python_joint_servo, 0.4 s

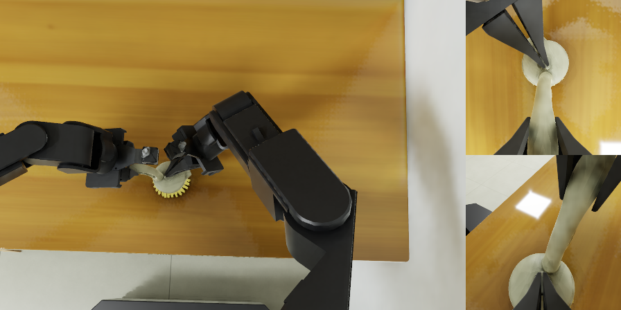R joints -67 11 98 -40 4 65 -55, 453 -15 65, -44 71 -55, 85 53 0, 1. L joints 67 -28 -86 82 60 -35 -54, 449 50 118, 4 -36 -93, -100 1 -5, 21. Camera 243 -145 1019, 25 1 -97, 3 -100 0
right.servo_j([-1.170, 0.183, 1.710, -0.691, 0.078, 1.129, -0.967])
right.gripper.move(0.001)
left.servo_j([1.165, -0.497, -1.509, 1.424, 1.040, -0.615, -0.940])
left.gripper.move(0.021)

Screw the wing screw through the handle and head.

right.servo_j([-1.022, 0.342, 1.428, -0.874, -0.348, 1.105, -0.324])
right.gripper.move(0.000)
left.servo_j([1.158, -0.493, -1.512, 1.412, 1.036, -0.616, -0.931])
left.gripper.move(0.000)
